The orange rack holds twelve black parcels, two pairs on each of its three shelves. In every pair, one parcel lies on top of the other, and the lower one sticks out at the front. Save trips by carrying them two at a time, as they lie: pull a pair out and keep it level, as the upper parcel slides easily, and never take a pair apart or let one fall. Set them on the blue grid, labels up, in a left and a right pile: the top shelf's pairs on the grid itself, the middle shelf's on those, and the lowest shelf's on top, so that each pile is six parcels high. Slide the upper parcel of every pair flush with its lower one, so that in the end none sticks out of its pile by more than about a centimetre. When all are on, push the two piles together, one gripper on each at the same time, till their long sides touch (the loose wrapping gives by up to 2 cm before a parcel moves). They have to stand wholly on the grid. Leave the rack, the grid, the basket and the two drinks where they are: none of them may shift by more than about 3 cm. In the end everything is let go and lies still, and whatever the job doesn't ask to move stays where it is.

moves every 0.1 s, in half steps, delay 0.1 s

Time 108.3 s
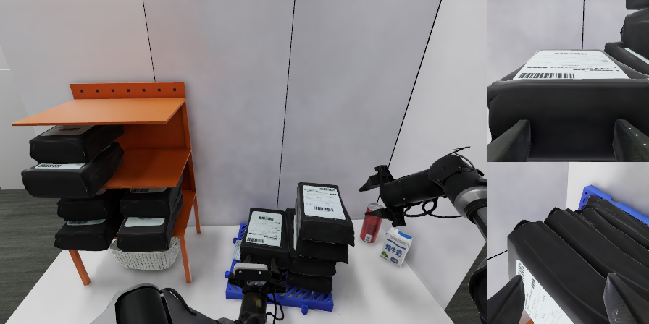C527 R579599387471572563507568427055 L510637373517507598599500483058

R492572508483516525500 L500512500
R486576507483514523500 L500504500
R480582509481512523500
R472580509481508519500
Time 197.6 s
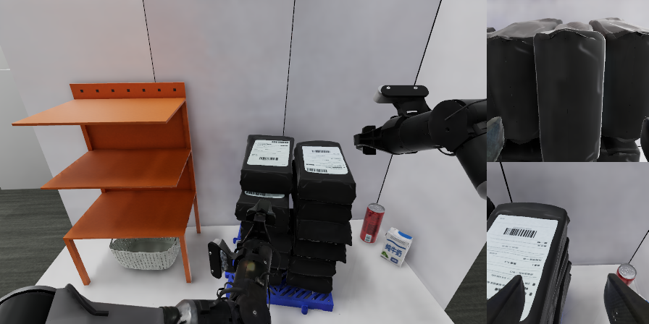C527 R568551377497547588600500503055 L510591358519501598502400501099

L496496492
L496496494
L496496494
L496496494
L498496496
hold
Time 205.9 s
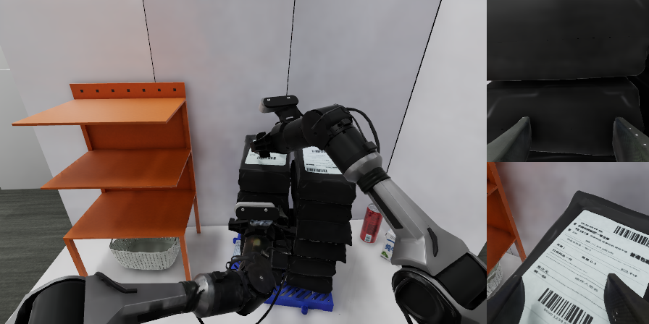C527 R512559392463548579591499542055 L512592373518504598598501482058

R492484498
R492482498506498504500
R494484498
R496486500
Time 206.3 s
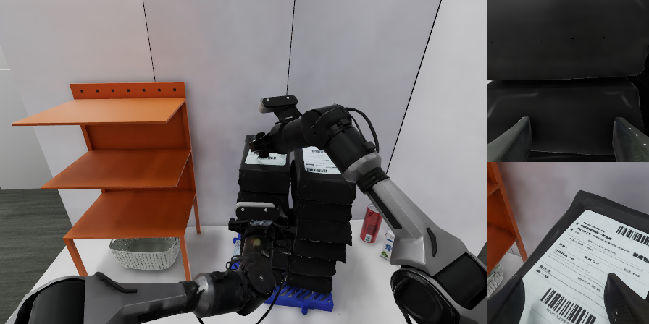C527 R511559392463548579590500543055 L512592373518504598598501482058

R498488500
R498492500
R500494500
hold
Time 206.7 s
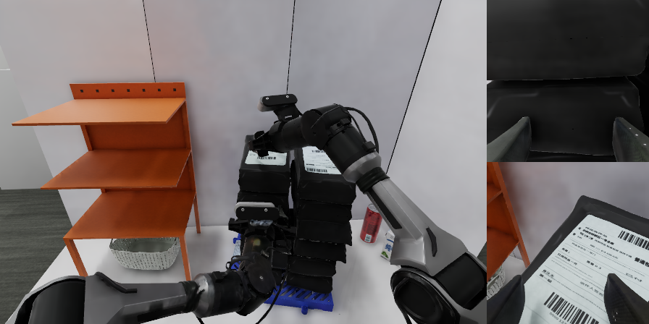C527 R510558392462546580590500543055 L512592373518504598598501482058

hold
hold
R513486483500504500505 L497498480
R522472467500506500505 L494494460
R535466446498508504500 L488496463498502494500
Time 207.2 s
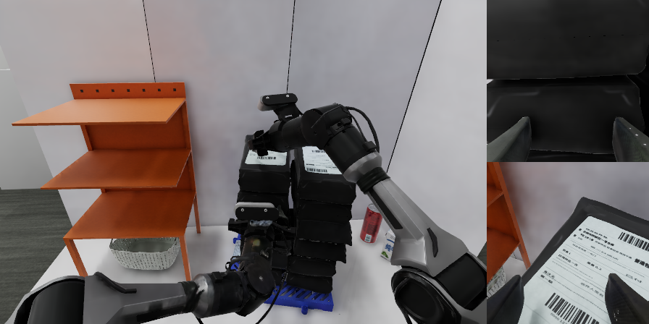C527 R511555391461545580590500543059 L511592371518504598598502482058

R547468434494512504500 L487498469495502486500
R549476438492512504500 L487502481493502484500
R551486436490514506500 L485508485489504477500
R553494432486514509500 L485512483485506473500
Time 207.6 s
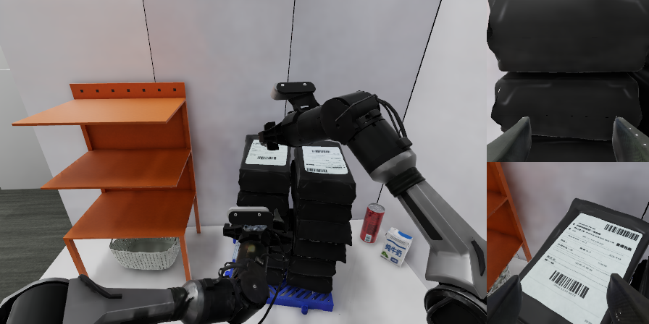C527 R517549381463545582592504539059 L509592368519505598598497481058

R555498430485514511500 L483516483483508471500
R557502429485514513500 L481516487483508469500
R559506429485516513500 L478518489481508469500
R557510431483516513500 L478518491481508469500
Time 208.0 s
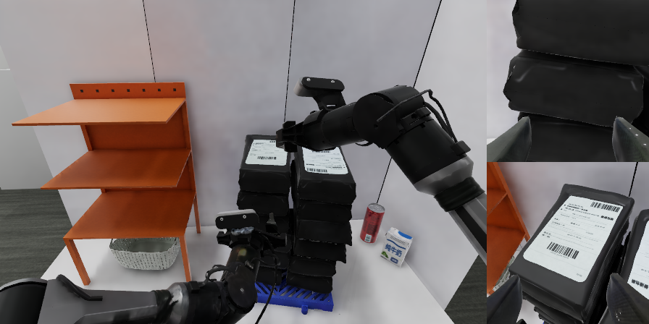C527 R525547368465547581594515532059 L506595365524511597595478479058

R561518433481518517500 L480516491481508469500
R565526435481518519500 L480516491481508469500
R563530441481518519500 L482514491483508471500
R561536443477522523500 L478518493479508469500
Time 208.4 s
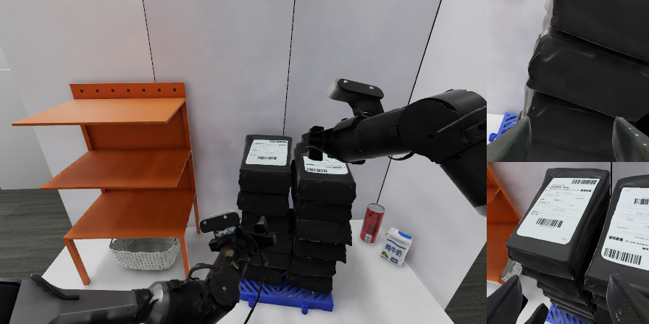C527 R534547358467549581594525523059 L503597364528516595590462479058

R562544447475526527500 L476522493476508465500
R546538464479520521500 L482516493481506473500
R541540470481520523500 L482518493481506471500
R541544472479524525500 L478520495477506469500
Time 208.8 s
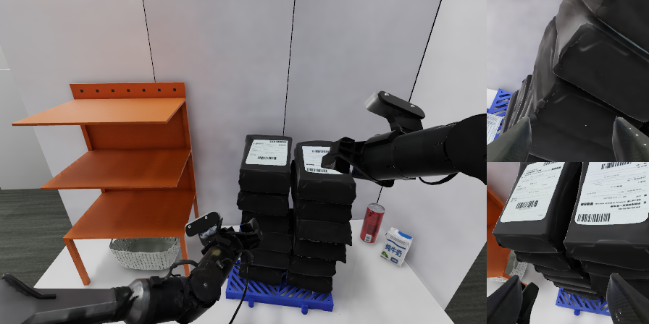C527 R544552350470553579591540508059 L498600364534522592581444483058

R545548472477528531500 L476526495472506463500
R545548474476532533500 L472528495470504461500
R541550478478532533500 L474530495468502460500
R539552482480532535500 L476532495468502460500
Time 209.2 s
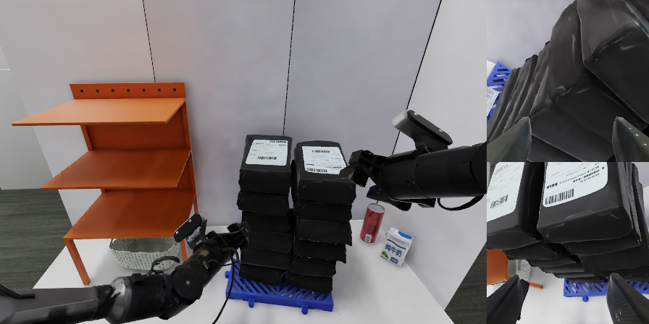C527 R550558346472556578584554491059 L494604363540527588569428491058

R537552488482532535500 L478532497466500462500
R535552490484532535500 L478534499464500462500
R532554493484532535500 L480534501464498464500
R530554493486534535500 L482536505461498466500
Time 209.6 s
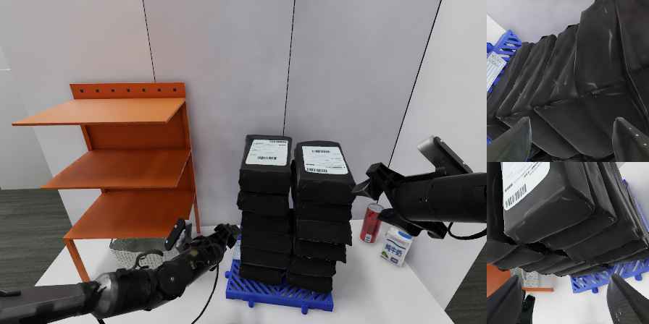C527 R556566344475559577569567471059 L490609364545535582552415508058

R530556497488534536500 L487536511459496470500
R530558499488536536500 L491538516459494472500
R530562503490536536500 L499538526457492478500
R530564505490536536500 L504544534455490480500
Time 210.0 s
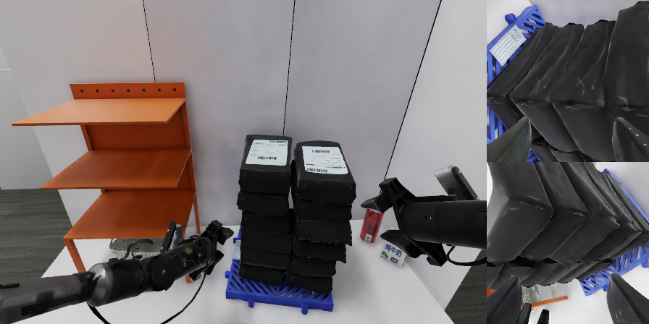C527 R562577343480559578545577454059 L487615366549545574534411532058

R532570511492536536500 L510546541455488486500
R531574515492538536500 L514548543453484488500
R529578521493534532500 L514546543456482492500
R527582523495532530500 L512546543460480498500
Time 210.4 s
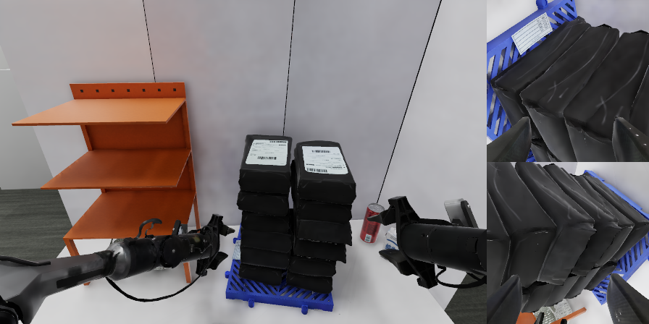C527 R566587345483559579523580445059 L488620373548557566525419553058

R523570521495526524500 L508538536470484503500
R521572527495522520500 L508538534472484505500
R518576535493520518500 L508538536474484507500
R518582539491518518500 L508540538476482509500
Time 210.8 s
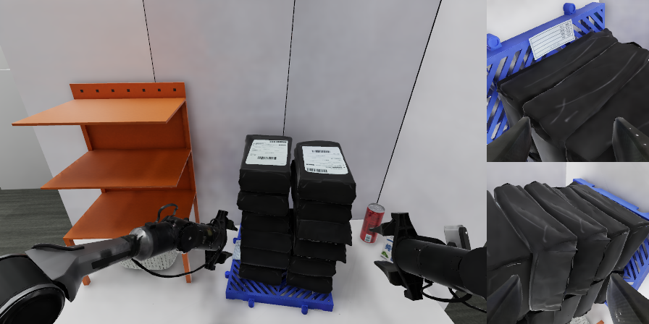C527 R570599349488557581503582443059 L490627380540570559519431570058

R516588541489516514500 L504544540477482511500
R514588543489512512500 L502546540477482513500
R516586543488510507500 L502546540477482513500
R514584545486508505500 L500548538481484513500
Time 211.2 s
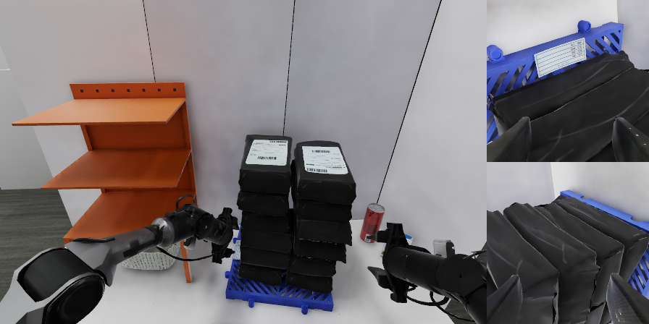C527 R573612356490560579492579439059 L491633388530579554515441579058

R514584547486506503500 L500548536483486511500
R512584547484506503500 L498548534485488511500
R508584546484504503500 L498550534487490511500
R506582548482502503500 L499550532490492510500
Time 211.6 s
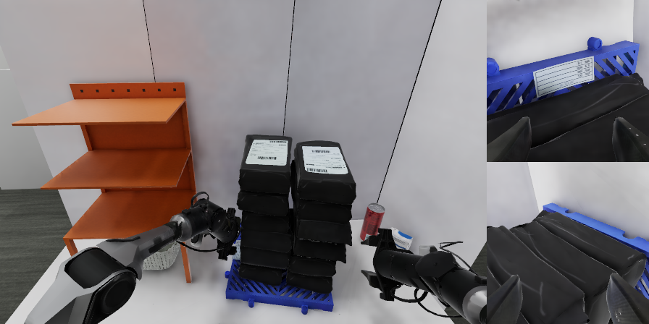C527 R575623364492566575488574434059 L491639393522584550513447584058

R504574552482500503500 L499548532494494510500
R498572554482496507500 L499548532496498508500
R491572556482492509500 L500548534
R490570554481488511500 L502548534
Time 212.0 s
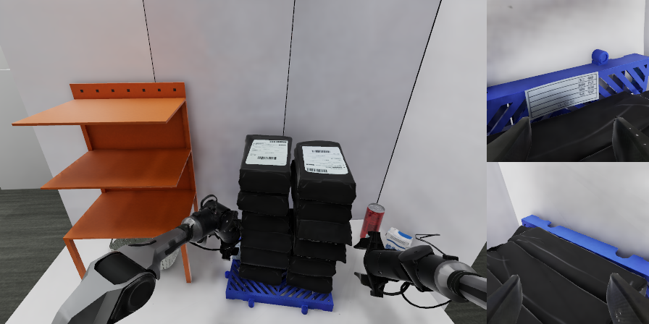C527 R576637374490573568486566427059 L492648400517586547513450586058

R480568553483484519500 L505542526498506498500
R472564553483480523500 L507536518498508494500
R472556547485480525500 L511528513496508492500
R472546541487480527500 L520518507497510484500
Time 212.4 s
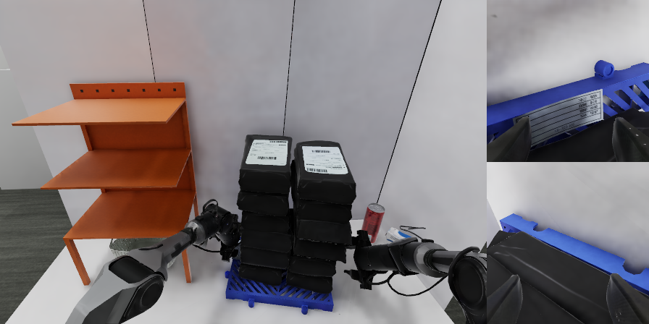C527 R573646383480576562486560421059 L491654403518587546515451586058

R473538531491482526500 L522512501495510480500
R475530525493484524500 L522508497495510478500
R479522517493488520500 L520510495495510482500
R486514507495492514500 L519506489493510482500
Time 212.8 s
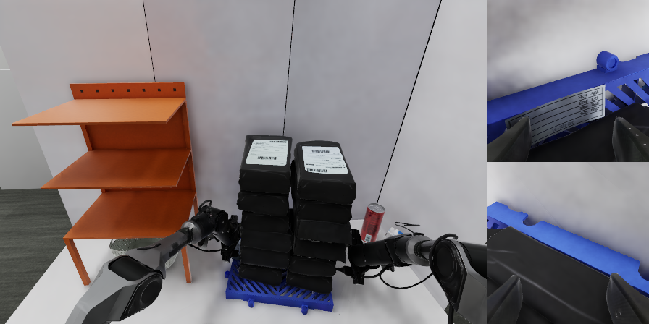C527 R570651389466575556486555418059 L493656404528586543514452587058

R490510498496496508500 L519500485491510482500
R494508494496498506500 L521498481491510482500
R496506494496498506500 L519494485493510484500
R494506494496498506500 L519494485491510484500
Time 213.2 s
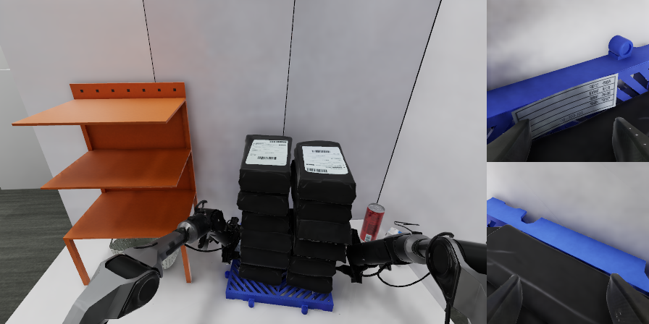C527 R569652390463575555486554417059 L495656402537585537515455588058

R494506494496498506500 L521492485491510484500
R496506494 L519494485491510486500
R498504496 L514496491492506490500
L510498494496504494500
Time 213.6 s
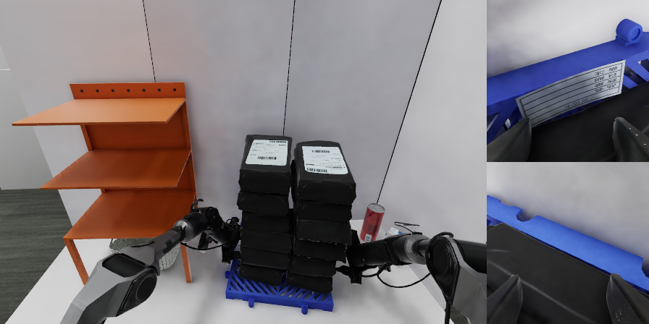C527 R568652390461575554485553416059 L497655400545583532515457589058

L508502496
L506504496
L506504496
L506502496
